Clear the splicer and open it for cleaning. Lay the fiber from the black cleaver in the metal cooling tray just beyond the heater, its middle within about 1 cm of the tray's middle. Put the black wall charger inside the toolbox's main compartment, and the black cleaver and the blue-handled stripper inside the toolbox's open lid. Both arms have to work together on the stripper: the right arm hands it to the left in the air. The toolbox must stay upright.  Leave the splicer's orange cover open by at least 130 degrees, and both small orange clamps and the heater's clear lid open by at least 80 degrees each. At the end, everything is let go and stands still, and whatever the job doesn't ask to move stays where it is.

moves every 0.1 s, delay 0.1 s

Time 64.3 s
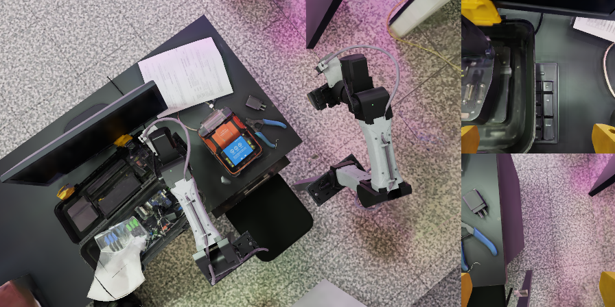C584 R571788326476589539584499554082 L449818284466588532574504567074

R515506500501500502490 L527482517507496504500
R520507500501501502495 L535484521507497504500
R513505499 L525485516506498503500
R512505499501499501491 L523487516506497503500
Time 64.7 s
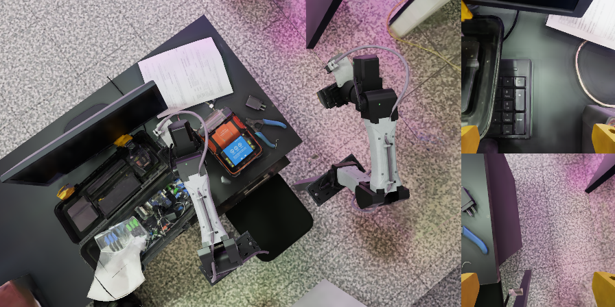C584 R577790327477589540586500551072 L459818289465587534573503568074

R514506499501500502491 L526489519506496503500
R519507500501501502495 L533491524506497503500
R513505499 L524490520505497502500
R507504499 L523489520506497502500
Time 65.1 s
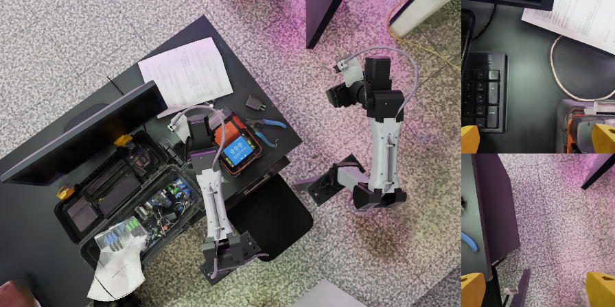C584 R584792327478589541588500547064 L469819294464586536573502568074

R505503499502498501500 L526488522506497503500
R506503499 L534489527507497502500
R504502499 L525490521506497502500
L524490520506497502500
